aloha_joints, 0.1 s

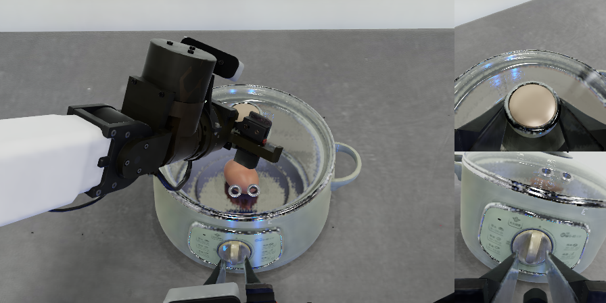R joints 75 114 51 21 74 29, 270 16 85, 97 -7 -22, -3 -98 19, 24. L joints -35 100 68 1 1 1, 424 1 178, 69 -50 -53, -59 -81 0, 46. Camera -42 32 617, 69 -2 -73, -2 -100 0
[-0.618, 1.737, 1.195, 0.019, 0.009, 0.014, 0.52, 1.305, 1.982, 0.883, 0.368, 1.299, 0.512, 0.27]

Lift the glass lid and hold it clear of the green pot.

[-0.618, 1.737, 1.195, 0.019, 0.009, 0.014, 0.00, 1.309, 1.983, 0.883, 0.367, 1.329, 0.518, 0.27]
